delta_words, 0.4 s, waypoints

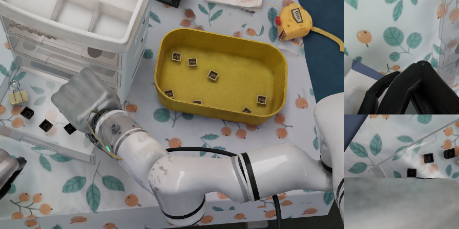R -63 809 341, -14 98 -13, -69 0 72, 29, tips -11 97 114, -27 123 138, -27 80 81, -39 88 64, -56 85 55. L -174 833 244, 35 93 7, 52 -26 82, 0, tips 1 100 105, 23 106 135, 24 80 83, 37 88 66, 53 88 56. Camera 866, 10 90 41, 99 -11 0

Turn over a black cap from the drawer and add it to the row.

R left 24 down 27 away 7 tipnear 4 cw 1 tipleft 4 open 8t500500500i500499500 Lt500500500i500501500
